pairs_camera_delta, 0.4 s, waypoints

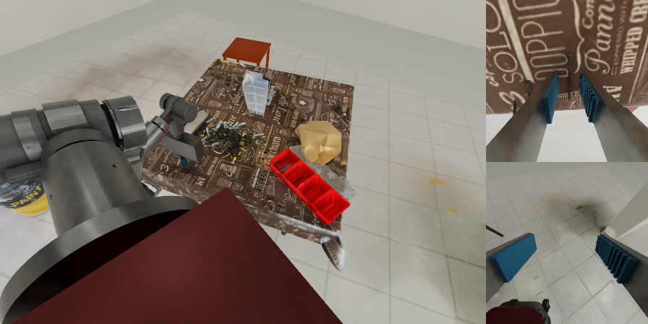R 660 443 487, 59 8 80, 59 64 -49, 74. L -212 11 897, 0 60 80, 91 33 -26, 25. Base. Head 52 53. Camera 747, 0 -61 -79

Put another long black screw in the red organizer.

R: position x=+0 y=+0 z=+0 rotation rx=+0.1 ry=+0.0 rz=+0.0 | L: position x=+0 y=+9 z=+11 grip=-25 | base forward=+0 left=+0 turn_left=+0.0 | head pan=-0.1 tilt=+0.0
